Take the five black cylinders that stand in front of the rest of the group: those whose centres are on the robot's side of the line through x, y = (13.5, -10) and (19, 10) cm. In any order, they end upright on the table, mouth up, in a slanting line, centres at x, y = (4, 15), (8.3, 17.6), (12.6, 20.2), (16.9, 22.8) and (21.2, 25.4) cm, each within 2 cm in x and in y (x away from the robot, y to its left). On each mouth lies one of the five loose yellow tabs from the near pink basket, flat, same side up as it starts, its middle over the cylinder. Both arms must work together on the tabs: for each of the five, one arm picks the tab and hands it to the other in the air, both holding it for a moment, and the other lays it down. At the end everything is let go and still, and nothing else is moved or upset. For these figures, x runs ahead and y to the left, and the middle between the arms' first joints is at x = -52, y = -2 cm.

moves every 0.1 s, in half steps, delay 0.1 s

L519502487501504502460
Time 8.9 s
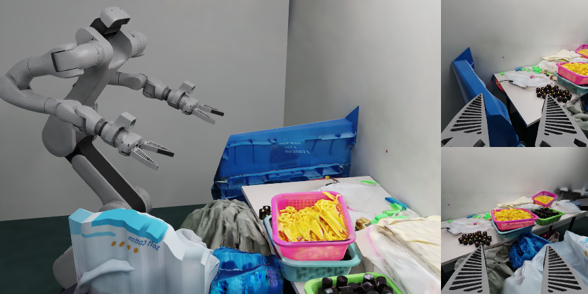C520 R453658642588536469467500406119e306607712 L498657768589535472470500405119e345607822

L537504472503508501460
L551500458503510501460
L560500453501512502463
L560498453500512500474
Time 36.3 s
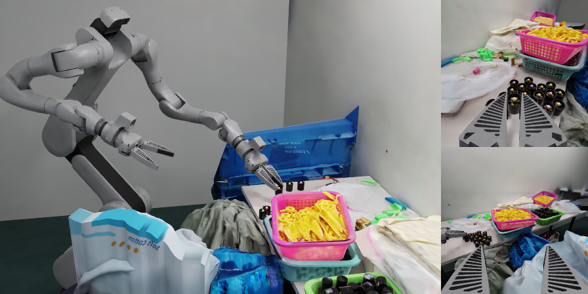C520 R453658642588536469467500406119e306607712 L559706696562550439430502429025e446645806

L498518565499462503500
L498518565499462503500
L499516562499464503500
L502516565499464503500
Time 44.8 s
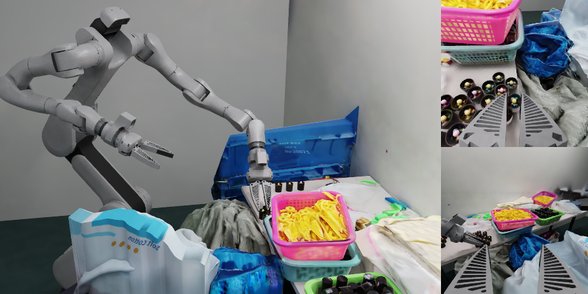C520 R453658642588536469467500406087e306607712 L540719669506572431400500491026e478620781

L500500500500500500493
L500500500500500500493
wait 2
R521504494501500504500 L500476500
R542508491502500506500 L500452500
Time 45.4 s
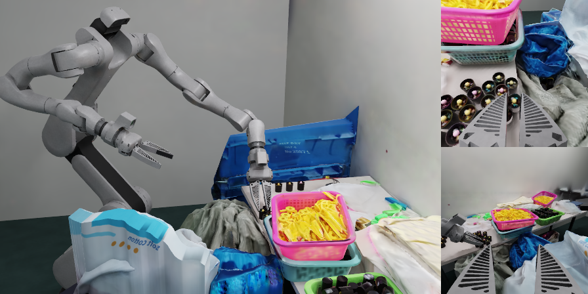C520 R454659642587538469467499406088e308612710 L540717668506571430400501492026e478620782

R563504486503500508500 L501446508500496500490
R574506486503500509500 L499452515501494502490
R573500489502500506500 L500462517501494502504
R573498489504500505500 L502480525501488502500
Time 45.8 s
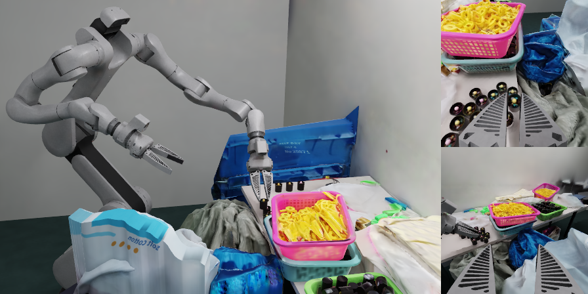C520 R466662639584544469466499406088e321631703 L541705669508571430401501490025e478621789

R576502486505498507500 L503494531501482502490
R581500484503498508500 L498504535501482504490
R552494490 L494508524501490504504
R552494492503500503500 L496512531501486502500
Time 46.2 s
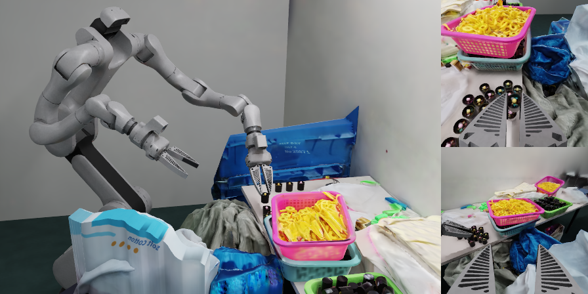C520 R478664636581550470466499406088e343648694 L542704674515571432402501480025e474624795

R564508490505500507500 L503510544501476502490
R578504487503500508500e611536435 L497520552501474504490
R550496493 L490518531501486504504
R547498477499500509500 L490518531501484504500
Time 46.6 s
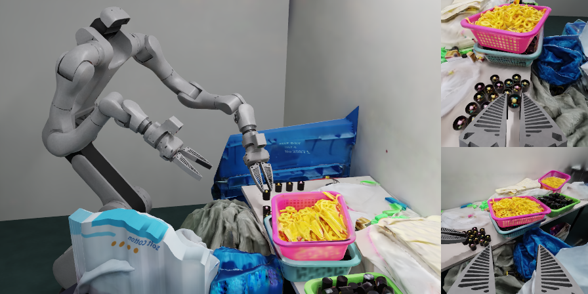C520 R489666635579554472466500406088e360654684 L544705681525571434406501466025e469629800

R561508480502500512500e580504367 L500510542501476502490
R578510468503502514500e607498370 L494518549501474504490
R560500466500502511500e581492401 L487518528499486504504
R564496466499502509500e587488428 L489516527499486504500
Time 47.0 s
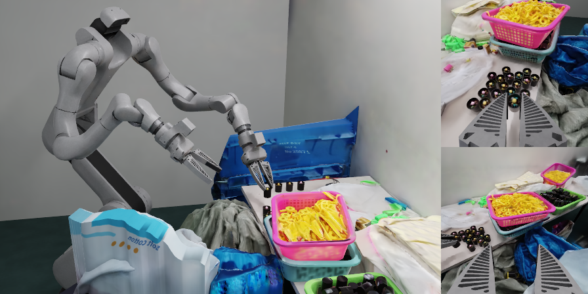C520 R498669634575561474467501406088e372655669 L545706689534571439412501452025e462635803

R570500471501502508500 L499510539499476503490
R575502479503500508500 L495514544501474502490
R549496489e548482462 L485516524501486504504
R549496489501500504500e555484482 L488514526499486504500
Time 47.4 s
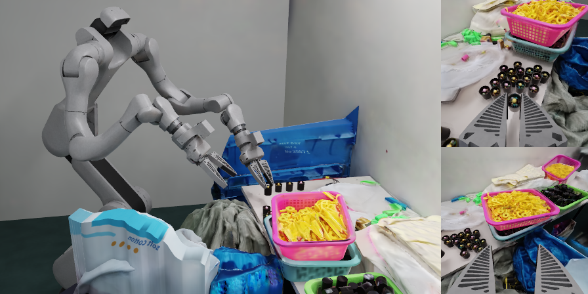C520 R510671631571565475467500406088e388652660 L547707696543571445420501440025e455640804

R562506482503500509500 L499510539499478503490
R574504486503500509500 L495516544499474504490
R547496489 L487514524499484504504
R547496488502500506500 L487514524499484503500
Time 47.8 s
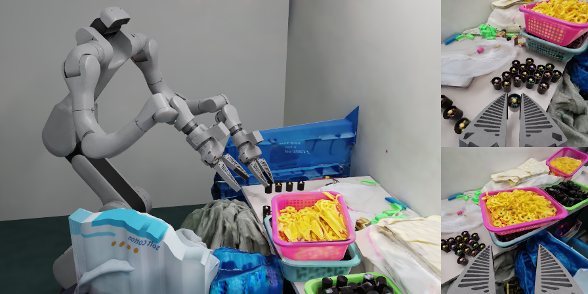C520 R521673628568569476466500406088e401647656 L548707703551571451430501428025e448645803

R560506485504500511500 L497512539501478502490
R572504483504502511500 L495516546501474504490
R547494489 L494510525501486502504
R547494489499500504500e542464476 L494512530499482503500
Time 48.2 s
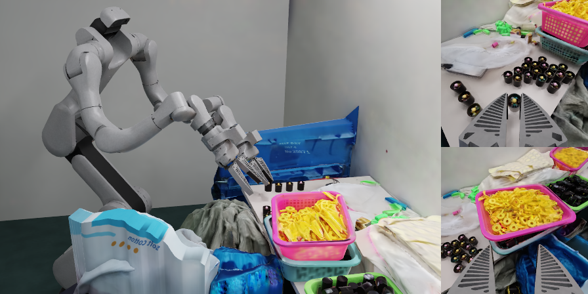C520 R532675626563574478466501406088e413640653 L549708710557571459441500419025e441649800

R560506485501500508500e552450467 L503512550501472502490
R558498477502502506500 L496514542501476502490
R546490479501502504500 L494514543499474503504
R537494485 L500512553499470503500
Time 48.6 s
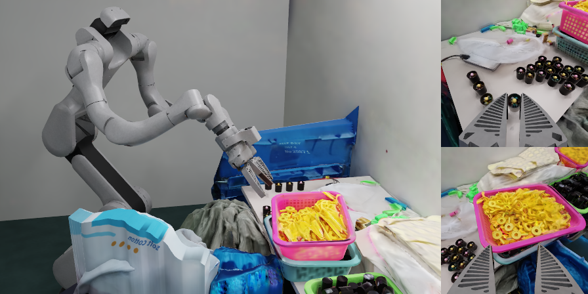C520 R541678624559578479466500406088e420634650 L551710720564571471458501409025e434652796

R526494491501500502500e519472476 L497510533499478503490
R513494495e505480473 L497516522499486503490
R506490487 L502520523500486500504
R504494492 L501524525500488500500
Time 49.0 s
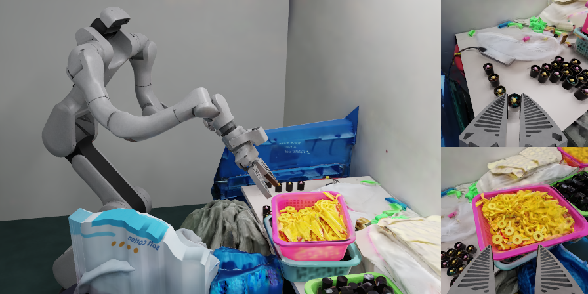C520 R545677623558579479466500406088e423630647 L552712726567571479470500404025e429654791

R502496499 L497518514500492500490
Re493492479 L498516511
Re491492474 L498518505501498502504e501500510
R502494487 L497518503
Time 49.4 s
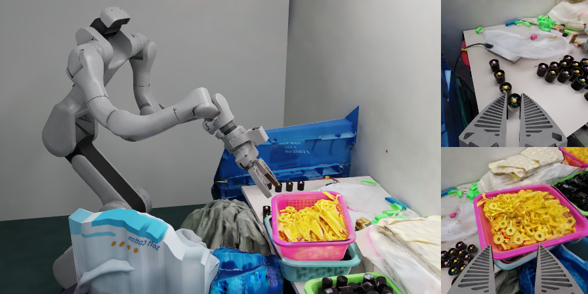C520 R545677623558579479466500406088e423629645 L551715728568571482474500403025e427654790

L499514504500500500490
L501512502
Re491490474 L498514501500500500504
Re490490472 L496516499
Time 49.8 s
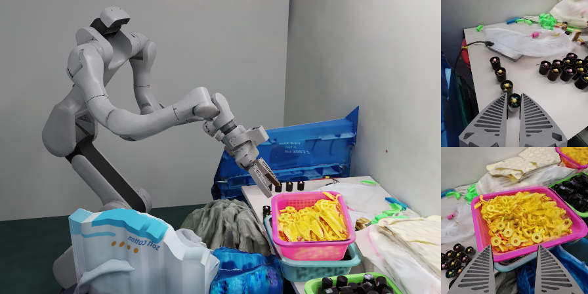C520 R545678625558579480467500405088e422628643 L552717728568571482474501403025e427654791

R499494485 L496510501499500503490
L496506501
R498504505 L496504501500500500504
R498504505 L496504499
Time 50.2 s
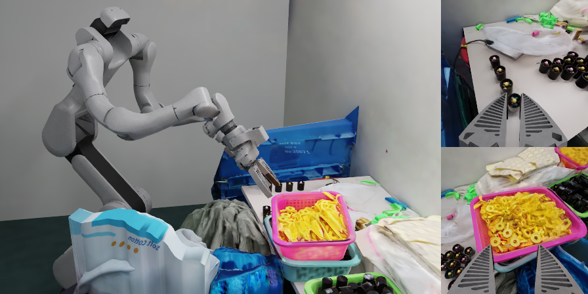C520 R545677622558579479466500406088e421627641 L552718728568571482475500403025e427654792

L496504499501500502490
hold
L498502501500500500504
hold
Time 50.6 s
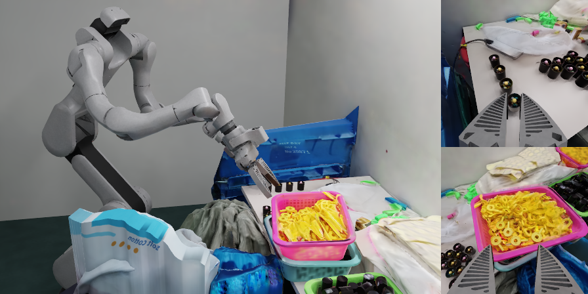C520 R545677623558579479466500406088e421627640 L552718728568571482474500403025e427654792

L500500500500500500490
hold
L500500500500500500504
R500500500500500500460 L500500500500500500514
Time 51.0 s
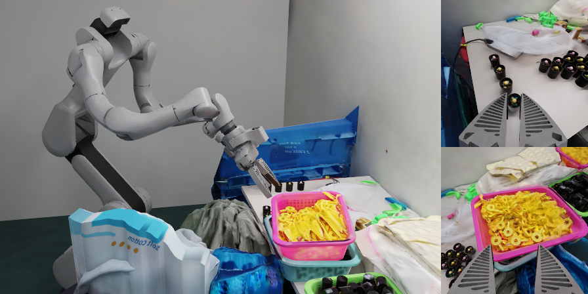C520 R545677623558579479466500406088e421627640 L551719728568571482474500403025e427654792

R500500500500500500460 L500500500500500500512
R500500500500500500472 L500500500500500500508
hold
hold
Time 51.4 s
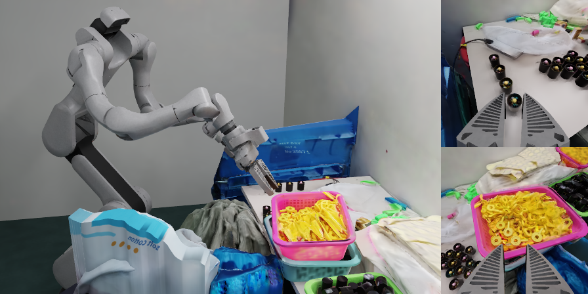C520 R545677623558579479466500406042e421627640 L551719728568571482474500403035e427654792

hold
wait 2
R505506485501494502500 L491484499
R513514470501488504500 L483466500
R516518439498484507500 L477464478
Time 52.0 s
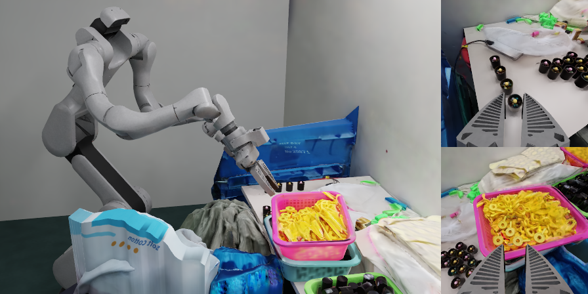C520 R546679622558580483471501404042e422624638 L550715728568571482475501403035e426654791

R519520427498480507500 L478472457
R514504438499488504500e512446462 L485482463
R515496446499492503500 L495486457
R520500448501488502500 L498488441
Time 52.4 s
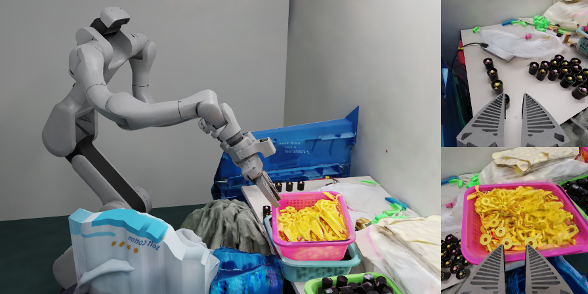C520 R549684613555583491483500401042e425614632 L547711721568571482474500403035e426655785

R518502445499488503500 L495490427
R518496455498492501500 L500490428
R518492472500494500500 L502492427
R512498479500494500500 L501492425e526490465
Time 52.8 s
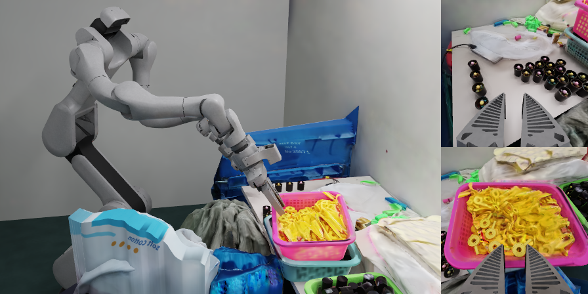C520 R551686605554584495491500400042e429608631 L545711706567572482474500403035e428654777

R507496485 L503492454e523492487
R504496492 L505498460
L504504446
L498504429
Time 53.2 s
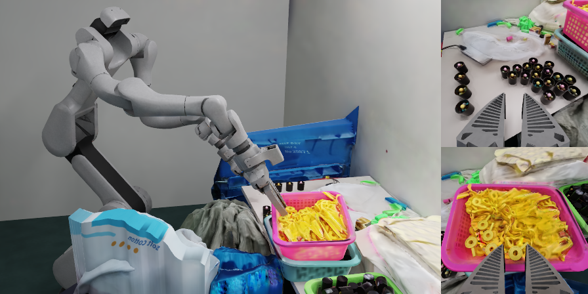C520 R552686603555584496492501400042e431606632 L544712695567572482474500403035e432652772

R499502496 L503498454
L503498461e524490491
L503500461e529488492
L508502469
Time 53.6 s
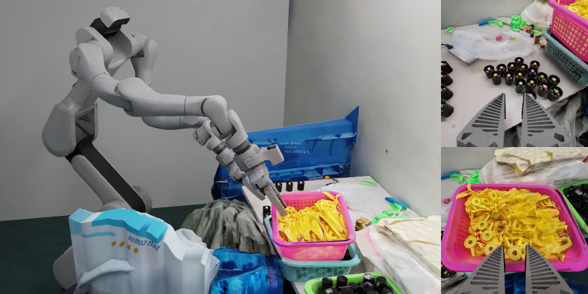C520 R552686603555584496492500400042e431606632 L543713685567572482474500403035e435650766

L507500472
L503498471
L503496480
L503496486e518494502
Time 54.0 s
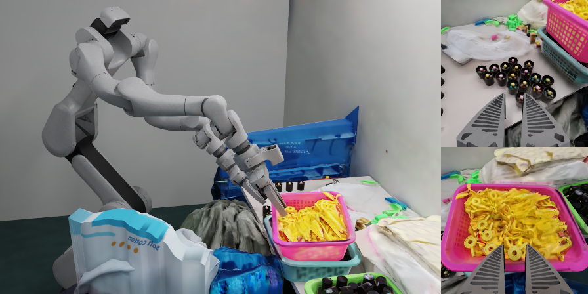C520 R552686603555584496492500400042e431606632 L543714680567572482474500403035e438648764

L504496488e518494504
L511496494
L507496489
L503498486
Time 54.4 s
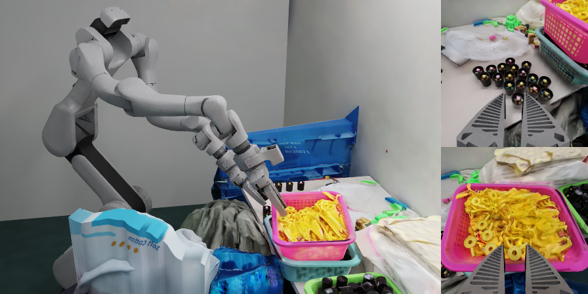C520 R552686603555584496492500400042e431606632 L543715678567572483474501403035e440647764

L501498485
L502496489
L504494494
L504494499e508498506
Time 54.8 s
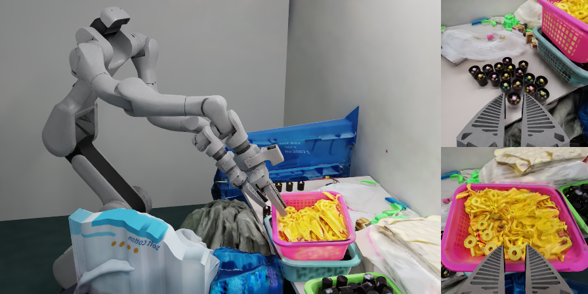C520 R552686603555584496492500400042e431606632 L543715676567572482474500403035e441646762

L504494499e508500506
L508494504
L504496501
hold
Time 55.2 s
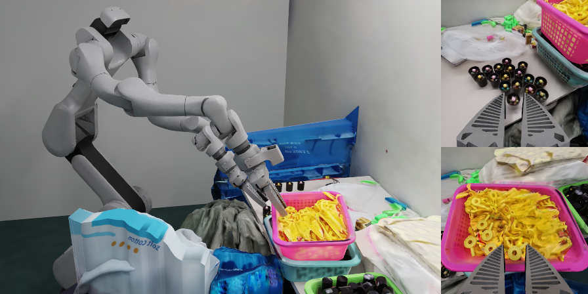C520 R552686603555584496492500400042e431606632 L543715676567572482474500403035e442646763

hold
hold
hold
hold
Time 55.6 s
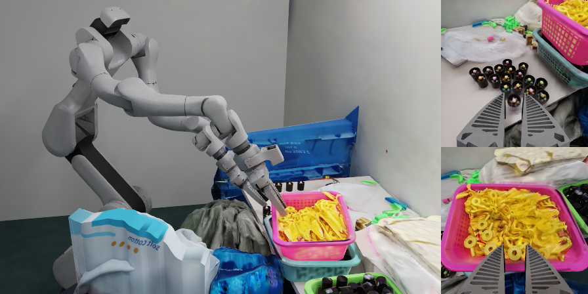C520 R552686603555584496492500400042e431606632 L544714676568571482474500403035e442646763

hold
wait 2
R500504500 L502502499
R500510500 L504506501
R500514500 L506508500
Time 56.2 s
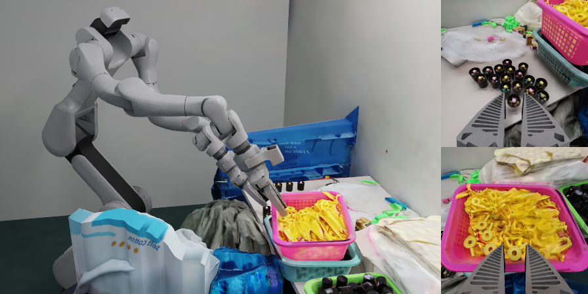C520 R552686603555584496492500400042e431606632 L544715676568571483475501403035e442646763

R499516503 L508506497
R497516503 L508506497
R496516501 L508506497
R498516501 L504508499
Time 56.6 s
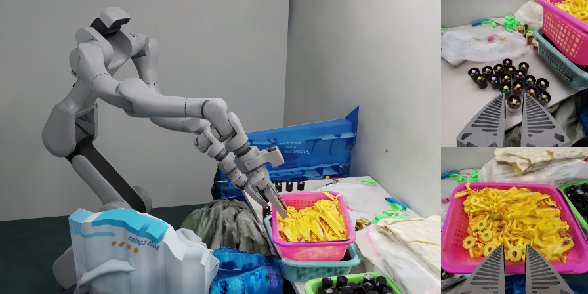C520 R552688603555583496492500400042e431607633 L545716676568571483474501403035e444645763

R496516501 L503510501e510498509
R496514501 L501512502e510498511
R496514501 L504512505
R498514501 L503512503
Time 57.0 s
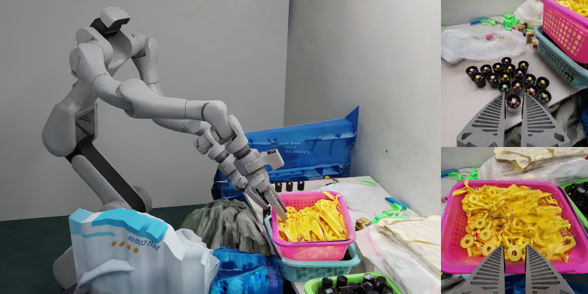C520 R552690603555583496492500400042e431608633 L546718676568571482474500403035e445645763

R499516503 L500512500
R497514503 L499510498
R496510501 L501512497
R496506501 L502512499
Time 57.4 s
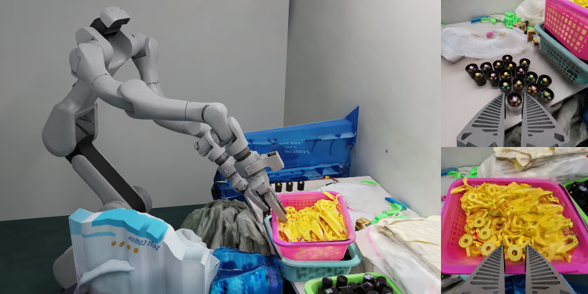C520 R552692603555583496492500400042e431608634 L545720676568572483475500403035e445645763

R498504501 L502508499
R498504501
R497504499
R498504501
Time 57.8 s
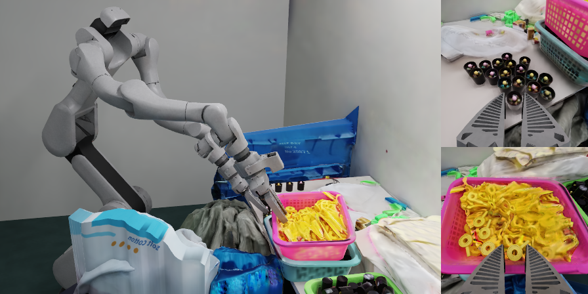C520 R552692603555584496492500400042e431608634 L546721676568572482475500403035e446644763

hold
hold
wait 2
R500500500500500500480 L500500500500500500482
R500500500500500500480 L500500500500500500482
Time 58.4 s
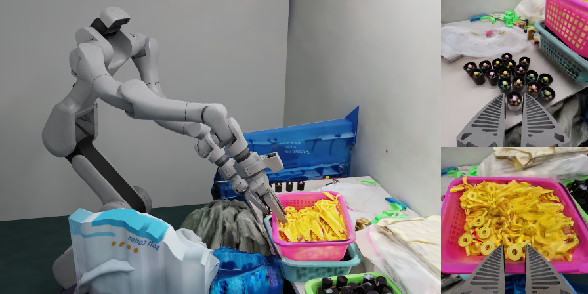C520 R552692603555584496492500400030e431608634 L546721676568571482475500403026e446644763

R500500500500500500492 L500500500500500500492
R500500500500500500493 L498500501500500500493
R500500500500500500493 L498500501500500500493
R499478503 L498478501
R499456504500498500490 L500456500
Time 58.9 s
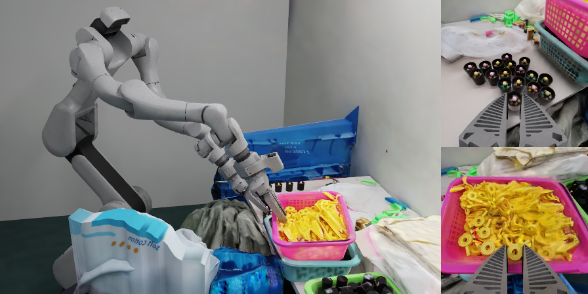C520 R552691603555584495493499400030e431608633 L546719676568571482474500403026e445645764

R499448520497490499490 L497450514
R499446534494482496490 L490452525
R499460549494476494490 L486474550
R493478558492472494490 L484498569
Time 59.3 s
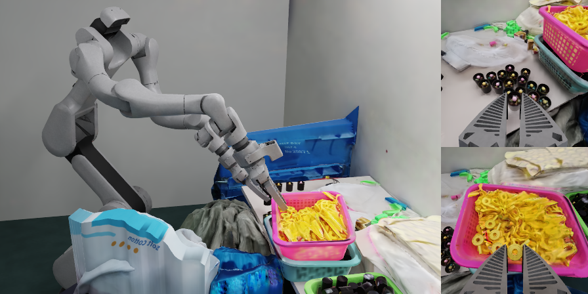C520 R552681610557582499504495400030e427607628 L546708680569570481474500403026e443647767

R491492541492480496490 L487510558
R494492532494482496490 L486514556
R495492538492480496490 L483514566
R495488544492478496490 L483516576e454522548
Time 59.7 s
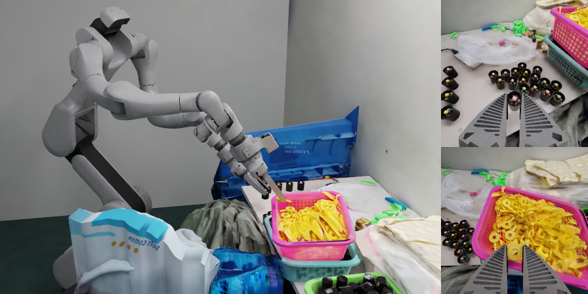C520 R551680619559581503520490402030e422608624 L545709693569570482475500403026e438650775

R495492527495486498490 L485514548e463514526
R496492525495486498490 L482516545
R498492537494480496490 L484512561
R497490546494476494490 L483514578
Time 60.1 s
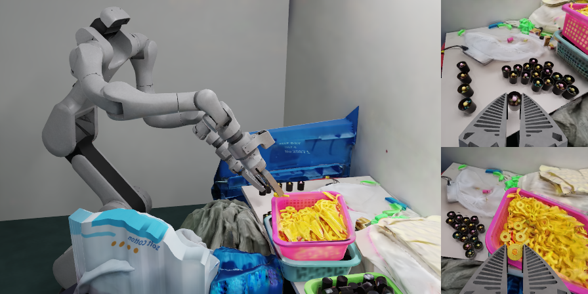C520 R549680627560580508532486406030e419608622 L543710704569570482475500403026e432653782

R501488525494486496490 L485514548
R501494527494486496490 L485514548
R499496539492480494490 L484512561
R497496546492478494490 L483516572
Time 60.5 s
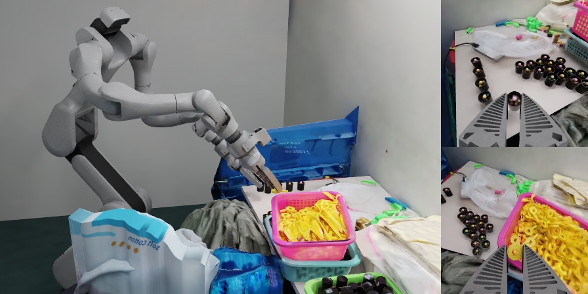C520 R549680635561579512544480412030e416608621 L542712715569570482475500403026e428654792

R496500554491472493490e489510498 L482530562
R498502566488466491490e489512500 L484540555
R495508546495480498490 L490526531
R495508544495480498490 L494526513
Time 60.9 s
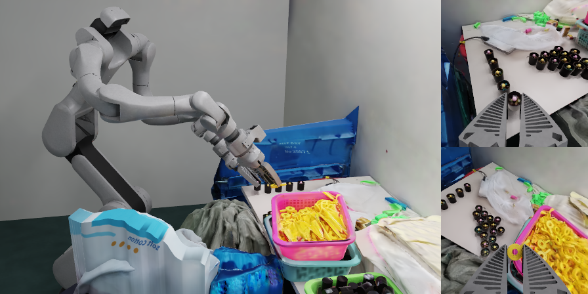C520 R548681645561577519558473423030e414610620 L539717726568571483475501403026e424654800

R496508559489470493490 L496534501
R499500545494480494490 L495528504
R500494542494480494490 L497512503
R499500556489470493490 L499504503
